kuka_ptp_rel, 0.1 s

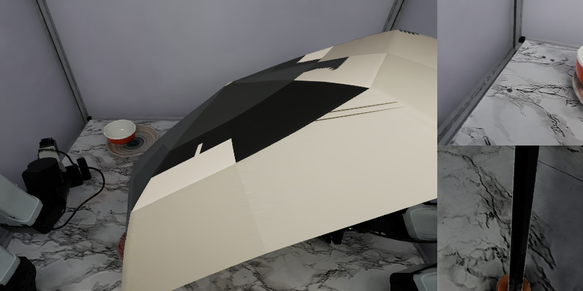R joints 17 66 15 -2 -29 -32, 214 -252 39, 37 62 -70, 86 -52 0, 48. L joints -2 90 12 64 -23 -7, 356 453 111, 91 36 -21, 37 -93 2, 95. Camera -184 -2 647, 76 -1 -65, 0 -100 1

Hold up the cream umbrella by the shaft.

R: PTP_REL {A1 -0.07, A2 -0.07, A3 -0.20, A4 0.00, A5 0.07, A6 -0.17}
R: GRIP(5.5)
